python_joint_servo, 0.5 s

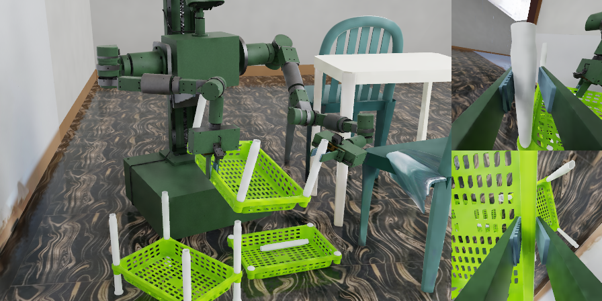R joints 3 74 -3 -65 92 93 50, 556 -230 482, -3 -6 -100, -2 -100 6, 17. L joints -140 -103 87 -48 -80 64 69, 755 26 566, 32 -94 8, -93 -29 23, 29. Camera 1907 -905 1111, -83 44 -34, 47 88 0
right.servo_j([0.056, 1.291, -0.052, -1.136, 1.612, 1.626, 0.870])
right.gripper.move(0.017)
left.servo_j([-2.452, -1.791, 1.512, -0.835, -1.405, 1.125, 1.206])
left.gripper.move(0.029)

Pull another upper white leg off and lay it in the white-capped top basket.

right.servo_j([0.057, 1.290, -0.055, -1.136, 1.615, 1.623, 0.866])
right.gripper.move(0.000)
left.servo_j([-2.451, -1.780, 1.507, -0.888, -1.360, 1.088, 1.024])
left.gripper.move(0.000)
